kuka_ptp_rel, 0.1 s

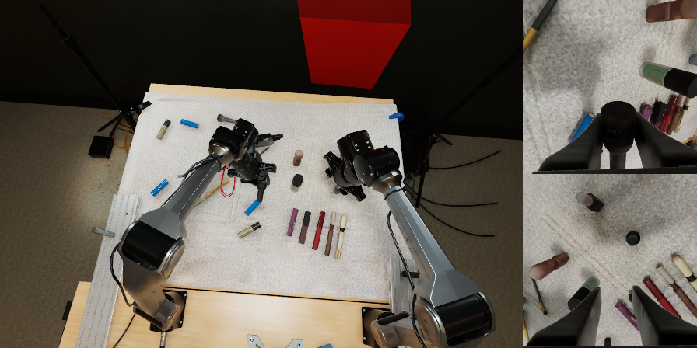R joints 21 95 -82 71 -1 54, 359 -144 143, 16 8 -98, -74 -65 -17, 31. L joints -23 112 -88 67 26 -34, 362 58 83, -9 -45 -89, 0 -89 45, 28. Camera 80 47 904, 35 2 -94, 8 -100 1

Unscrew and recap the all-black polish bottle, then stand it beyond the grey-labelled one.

R: PTP_REL {A1 0.92, A2 -0.46, A3 -0.39, A4 0.44, A5 -0.31, A6 0.78}
R: GRIP(35.3)
L: PTP_REL {A1 0.19, A2 0.79, A3 -0.69, A4 0.93, A5 2.47, A6 -2.30}
L: GRIP(0.0)
